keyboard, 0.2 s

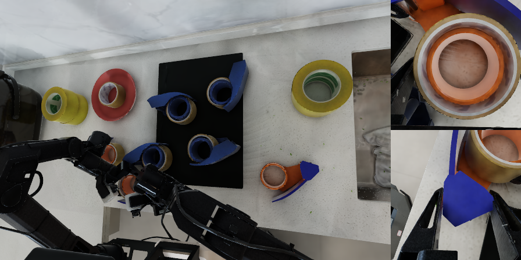R -397 673 -127, -75 64 -17, -23 0 97, 46. L -486 686 -100, 33 81 -48, -82 -1 -58, 100. Camera 719, -34 93 11, 94 34 0

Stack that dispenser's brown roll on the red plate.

R> x46 L> s1 x3
